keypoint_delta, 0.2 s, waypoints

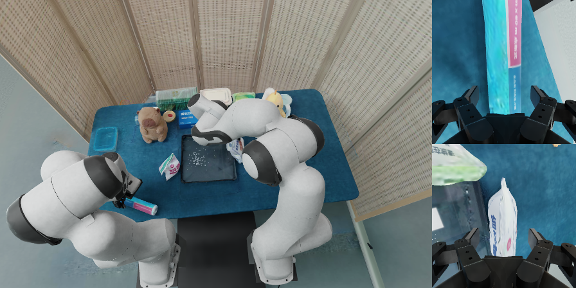R 59 1028 566, 50 86 -9, 86 -50 -9, 68. L -441 1111 294, -8 97 -22, -35 -23 -91, 72. Camera 1150, -2 88 47, 100 2 0

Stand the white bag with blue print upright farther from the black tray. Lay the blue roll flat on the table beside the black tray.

R507510497498498506492506502 L500507500499497495497500505
